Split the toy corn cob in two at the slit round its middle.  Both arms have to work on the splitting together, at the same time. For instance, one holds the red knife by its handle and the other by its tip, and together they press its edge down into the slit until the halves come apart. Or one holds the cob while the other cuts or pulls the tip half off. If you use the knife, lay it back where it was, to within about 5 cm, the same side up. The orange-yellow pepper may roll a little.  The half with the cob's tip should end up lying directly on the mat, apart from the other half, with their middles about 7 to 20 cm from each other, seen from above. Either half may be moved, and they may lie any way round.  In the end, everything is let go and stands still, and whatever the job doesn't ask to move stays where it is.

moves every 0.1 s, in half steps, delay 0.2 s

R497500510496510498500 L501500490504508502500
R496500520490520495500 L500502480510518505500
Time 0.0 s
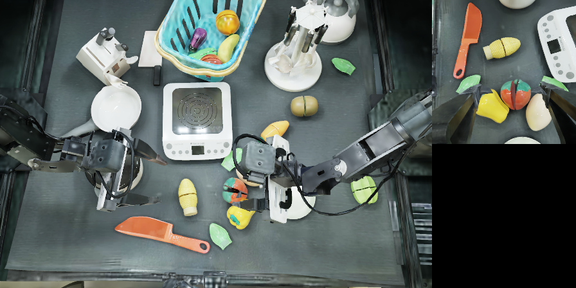C572 R510675286425566504512507599065 L476673288590541487513504599065

R491498529487532493500 L503498468515526507500
R485494535483538490500 L507492465518530506500
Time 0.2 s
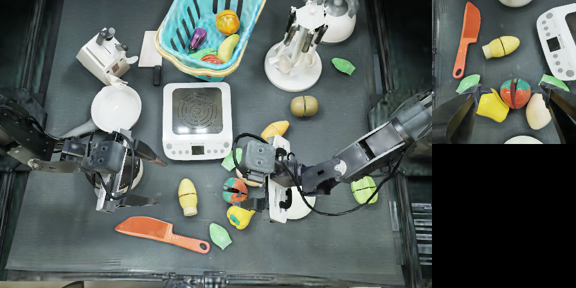C572 R510676287426567506515508599065 L475674287589543485516503599065

R483494535481540490500 L509488463520532506500
R483494533479542490500 L511488465522534506500
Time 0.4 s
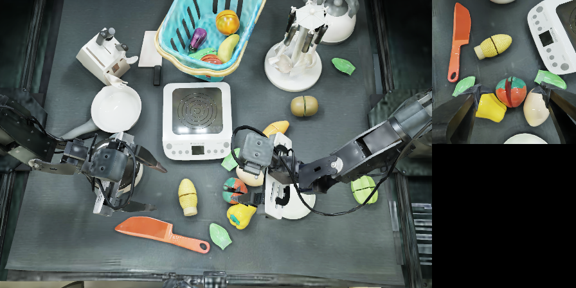C572 R510677290429570510525512596065 L475676284586547479524499597065

R481492530479542490500 L511488467522534506500
R481494528479540488500 L511486469522532504500
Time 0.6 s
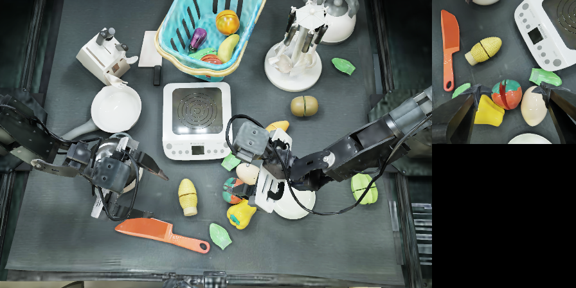C572 R509677293433573515537516591065 L475676280582551473534494594065

R482494526479538488500 L513490469524532504500
R480496524477538488500 L513492471526532506500
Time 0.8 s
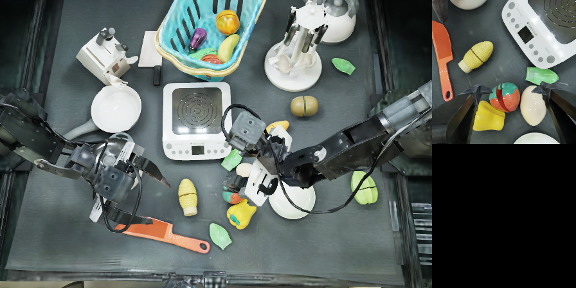C572 R508677296438576518549519585065 L475676277577555469544489589065

R480494522477536488500 L514494473527532509500
R478496522475536486500 L514496477527532509500
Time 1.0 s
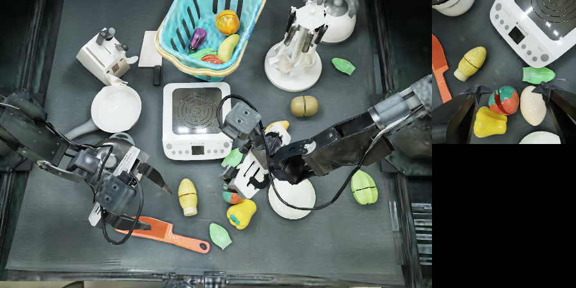C572 R507678298444580521560522577065 L475676274573559465553484583065

R476494518475536486500 L516496477527532509500
R476496516475536486500 L514496479527530509500
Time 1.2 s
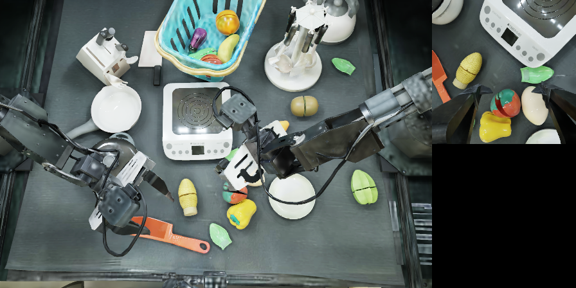C572 R506678301450584521569524568065 L475676272567565463562479576065

R475496512473532486500 L516496481527528510500
R475496510473532486500 L516498483531528511500
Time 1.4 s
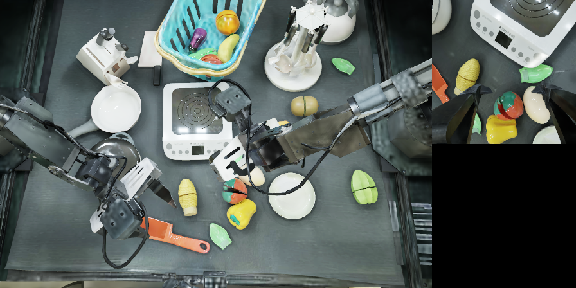C572 R505679303458588520578524558065 L476677270561570463570474566065

R473496508473530486500 L517500488533528511500
R473498506473528486500 L517498486533528511500
